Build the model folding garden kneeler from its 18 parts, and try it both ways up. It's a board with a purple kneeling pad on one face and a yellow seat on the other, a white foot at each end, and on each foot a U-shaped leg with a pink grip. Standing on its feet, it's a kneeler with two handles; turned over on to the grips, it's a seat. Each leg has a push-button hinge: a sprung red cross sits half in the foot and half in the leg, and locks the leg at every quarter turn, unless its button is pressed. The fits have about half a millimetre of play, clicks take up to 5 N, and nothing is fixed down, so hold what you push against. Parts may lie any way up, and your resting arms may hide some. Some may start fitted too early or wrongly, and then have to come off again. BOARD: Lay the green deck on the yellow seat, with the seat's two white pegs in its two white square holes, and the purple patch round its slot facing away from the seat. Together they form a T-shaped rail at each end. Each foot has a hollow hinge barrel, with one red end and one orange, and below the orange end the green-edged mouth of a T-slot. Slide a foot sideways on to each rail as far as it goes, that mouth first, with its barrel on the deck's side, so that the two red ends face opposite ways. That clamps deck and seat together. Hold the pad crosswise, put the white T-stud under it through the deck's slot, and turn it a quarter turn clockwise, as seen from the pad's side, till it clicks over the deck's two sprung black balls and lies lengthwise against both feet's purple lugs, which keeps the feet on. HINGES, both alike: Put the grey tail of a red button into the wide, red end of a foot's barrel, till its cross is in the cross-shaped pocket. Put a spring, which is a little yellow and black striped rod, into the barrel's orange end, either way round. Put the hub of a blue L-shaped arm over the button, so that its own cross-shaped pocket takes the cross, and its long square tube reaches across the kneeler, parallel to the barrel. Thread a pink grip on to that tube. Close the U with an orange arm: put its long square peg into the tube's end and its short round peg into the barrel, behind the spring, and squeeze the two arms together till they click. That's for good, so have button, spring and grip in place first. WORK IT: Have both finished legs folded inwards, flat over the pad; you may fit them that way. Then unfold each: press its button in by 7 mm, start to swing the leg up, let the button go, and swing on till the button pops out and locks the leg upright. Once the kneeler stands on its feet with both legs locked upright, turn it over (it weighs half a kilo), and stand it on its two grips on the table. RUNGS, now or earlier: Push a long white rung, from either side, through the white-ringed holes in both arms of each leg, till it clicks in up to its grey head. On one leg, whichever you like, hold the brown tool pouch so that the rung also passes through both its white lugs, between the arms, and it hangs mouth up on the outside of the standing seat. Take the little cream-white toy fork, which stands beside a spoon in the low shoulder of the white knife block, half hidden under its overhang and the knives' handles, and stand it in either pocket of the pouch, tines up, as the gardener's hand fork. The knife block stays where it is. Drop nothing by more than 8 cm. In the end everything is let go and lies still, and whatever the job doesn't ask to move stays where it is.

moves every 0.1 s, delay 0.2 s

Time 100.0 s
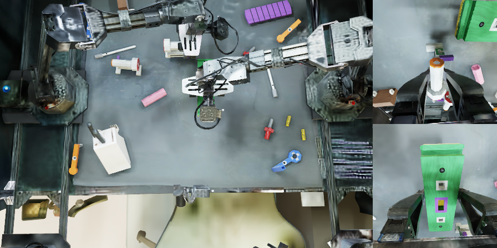C579 R514750325500600500400500499054 L493739362484599500505501400021

R498500501 L505501486
R498498501 L503500491
L501500497
hold
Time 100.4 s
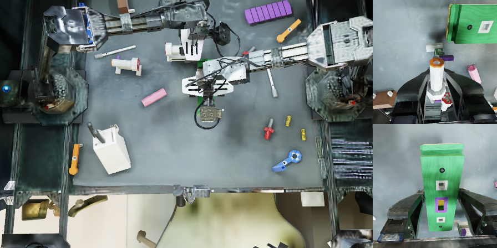C579 R514750325500600500400500499054 L495739358484599500502500400021

R499499500
R499499500
hold
R498498500
hold
R499499500
R499499500
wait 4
L501500499
L502500499499500500490
L506498498498500500490
L507498496496500501490
L505499496497500500490
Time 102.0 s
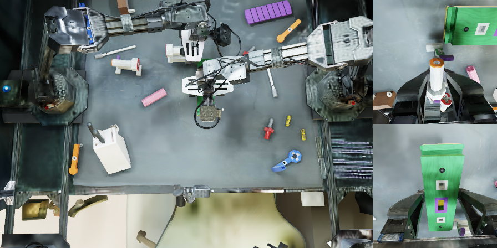C579 R514750325500600500400500499054 L495739357485599499503500400021

L503498498
L503498499498500500490
L504498499
L503499500
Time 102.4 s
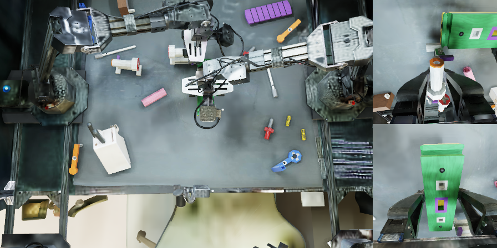C579 R514750325500600500400500499054 L497739356484599496503497400021

L504499501
L505499501
L505499500
L504498500
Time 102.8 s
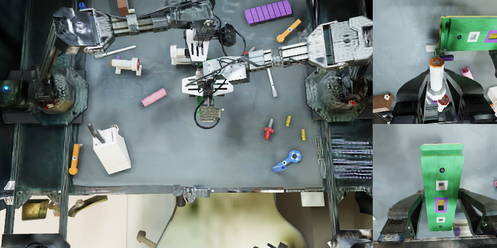C579 R514750325500600500400500499054 L499739356484599495504496400021

L502498500
hold
hold
hold
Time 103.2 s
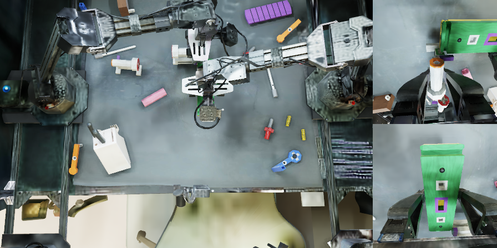C579 R514750325500600500400500499054 L500739356484599495504496400021

L499499500
L498499500
L496499500
L494499500
L493499500
L494496500500501500490
L497493501
L499492501
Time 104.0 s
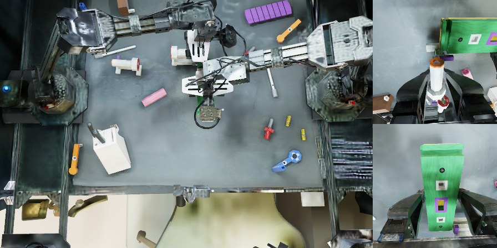C579 R514750325500600500400500499054 L499740356483598495504495400021

L501493501
L503493501
L505493501
L504495500
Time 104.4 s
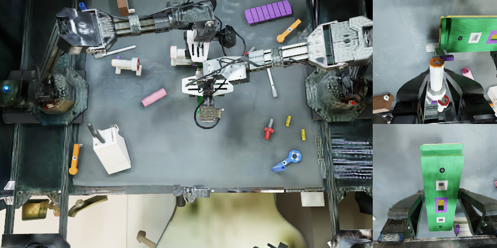C579 R514750325500600500400500499054 L498740356482598495503495400021

L502498500
hold
hold
hold
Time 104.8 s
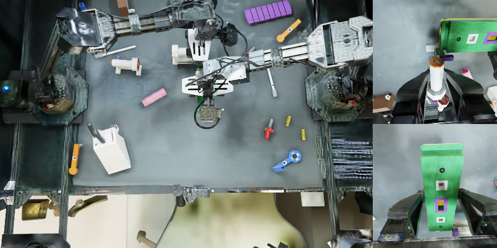C579 R514750325500600500400500499054 L499738356484599495503495400021

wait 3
L499500500
hold
L496500500
L494500500499501500490
L494500499
L494497500
L496495500
L499493500
L502493501
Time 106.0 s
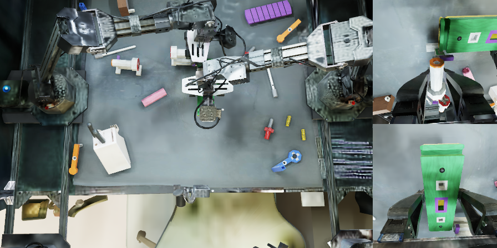C579 R514750325500600500400500499054 L498740355482598494502495400021

L503493500
L504494500
L504496500
L503498500
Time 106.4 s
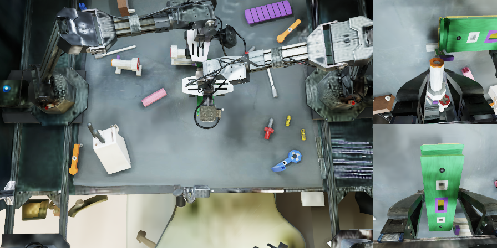C579 R514750325500600500400500499054 L499739356483598494502495400021

hold
hold
hold
hold
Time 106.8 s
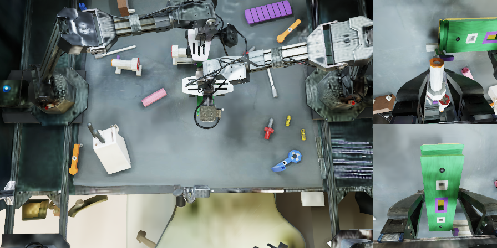C579 R514750325500600500400500499054 L500738356484599494502495400021

L502500500
L503500500
L503500500
L504500499
L505500499
L504500499
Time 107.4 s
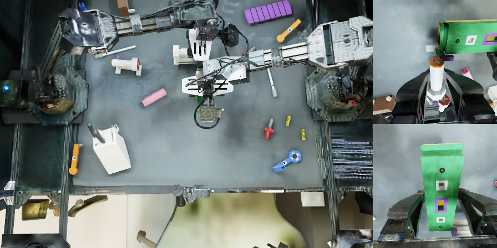C579 R514750325500600500400500499054 L500738356484598494502494400021

L503500500
L502499500
hold
hold
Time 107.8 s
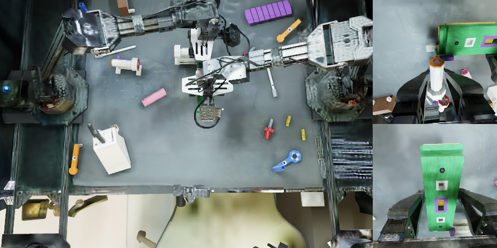C579 R514750325500600500400500499054 L501739356483598494502494400021

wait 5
L502500500
L503501500
L506500499
L507500499
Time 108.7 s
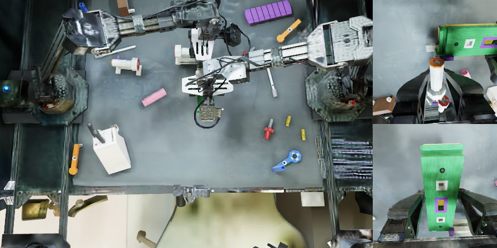C579 R514750325500600500400500499054 L502739356484599494502494400021

L506500499
L507500498
L508499499
L507500499
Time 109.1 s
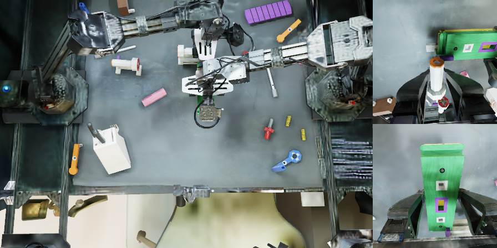C579 R514750325500600500400500499054 L504739356484599494502494400021

L507500499
L507500498
L507499499
L507499499
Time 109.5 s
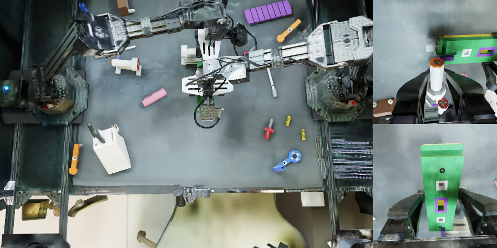C579 R514750325500600500400500499054 L507739356484599494502494400021

L508500499
L507500499
L507499499
L507499499
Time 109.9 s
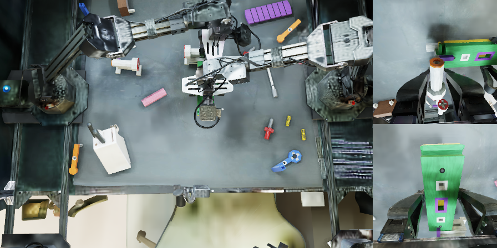C579 R514750325500600500400500499054 L510739356484598494502494400021

L507500498
L507499499
L508499498
L507499499
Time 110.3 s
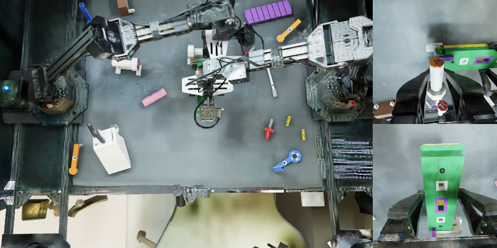C579 R514750325500600500400500499054 L512739356484598494502494400021

L507499499
L507499498
L506499499
L505498499
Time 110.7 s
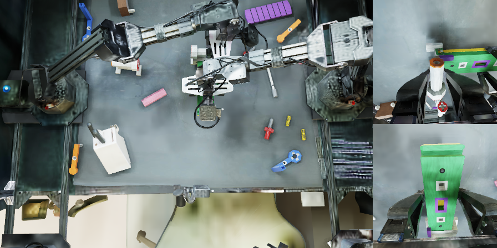C579 R514750325500600500400500499054 L515739356484598494502494400021

L504499499
L503499499
L503499499
L502499499
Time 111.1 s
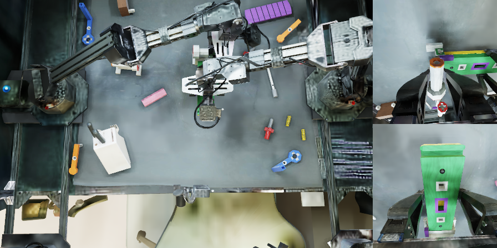C579 R514750325500600500400500500054 L516739356483598494502494400021

L502499499
L502499499
L502499499
hold
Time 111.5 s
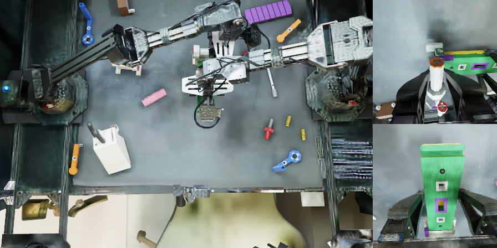C579 R514750325500600500400500500054 L516739356483598494502494400021

L500500500
L500500500500500500490
hold
hold
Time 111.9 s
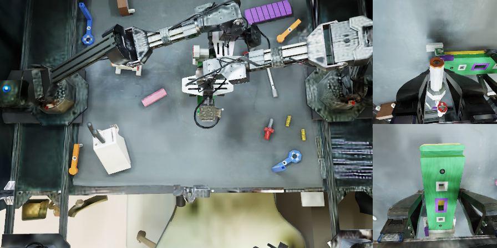C579 R514750325500600500400500500054 L517740356483598494502494400021

L500498500
L500498500
L500498500
L500498500500500500514
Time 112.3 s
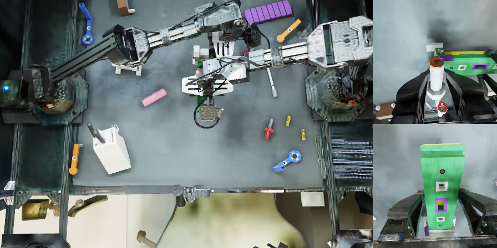C579 R514750325500600500400500500054 L517740356482598494502494400021

L500498500500500500511
L500499500500500500509
hold
L499502499
L499502499
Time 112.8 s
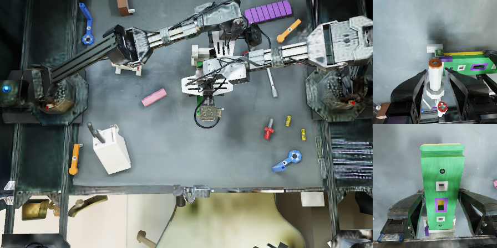C579 R514750325499600500400499498054 L517739356483598494503494400031

hold
hold
hold
hold
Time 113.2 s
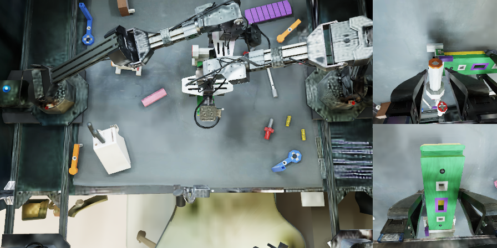C579 R514750325499600500400499499054 L517739356482598494503494400031

L501496500500500497500
L502493500500500495500
L504480501500500490500
L505469501500500487500
